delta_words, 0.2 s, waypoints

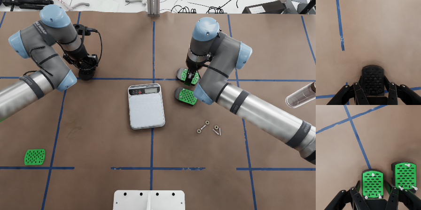R 157 771 414, 0 100 0, -36 0 -93, 79. L -323 772 460, 0 100 0, 100 0 -10, 66. Camera 786, 1 94 33, 100 -1 0

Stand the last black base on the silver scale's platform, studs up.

R up 19 near 3 ccw 1 open 1 L up 5 close 15
